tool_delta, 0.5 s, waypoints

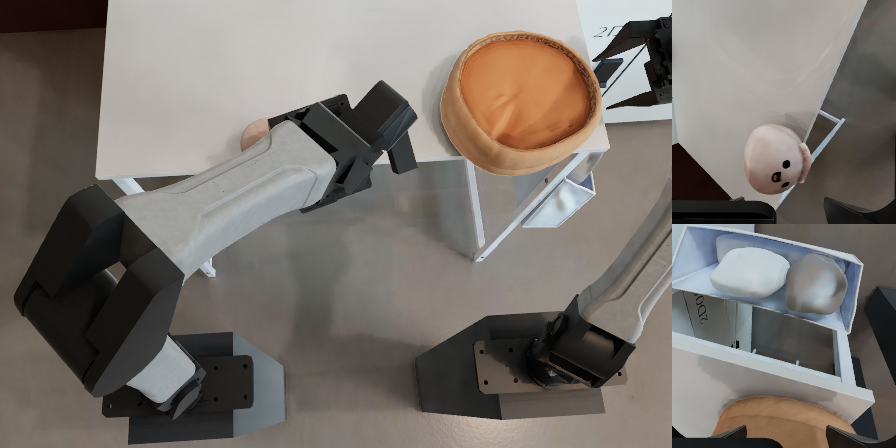R 407 735 463, -35 93 12, 22 20 -95, 74. L -74 692 316, -21 83 52, 30 56 -77, 74. Camera 789, 0 95 31, 100 0 0

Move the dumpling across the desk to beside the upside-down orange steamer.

R500500500500500500499 L500505537499500500499
